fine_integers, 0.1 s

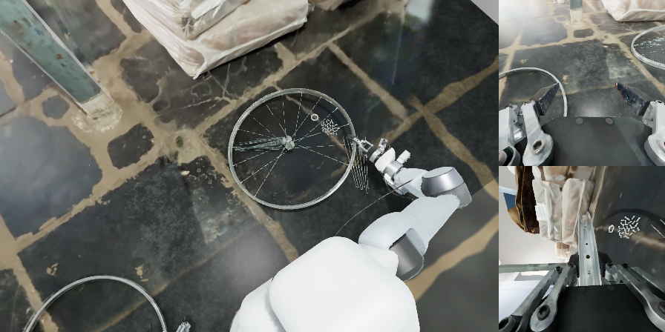R 366 -605 186, 96 14 -22, -18 -26 -95, 30. L 171 389 295, 80 -14 -58, -16 -99 2, 101. Camera 133 76 1453, 27 -17 -95, -54 -84 0
36561,-60466,18648,-16256,10965,-11514,2966,17094,38923,29473,27139,-2017,13875,10140

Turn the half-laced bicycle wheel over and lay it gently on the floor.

37665,-56932,17015,-16037,11227,-11419,0,17083,38934,29467,27131,-2010,13889,10140
